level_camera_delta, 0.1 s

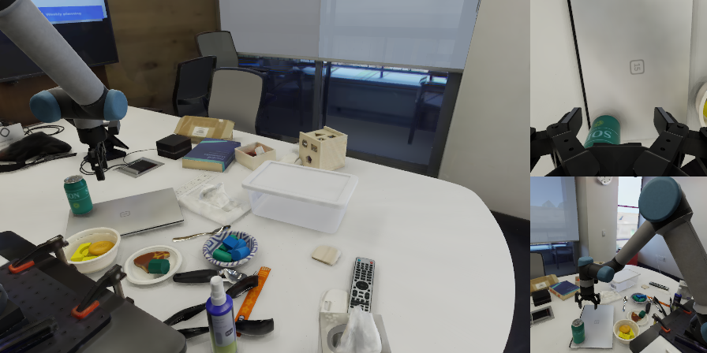R -523 478 975, 0 100 0, 29 0 -96, 80. Camera 641, -1 46 89, 100 2 0

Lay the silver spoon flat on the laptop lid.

R639539477499503500499
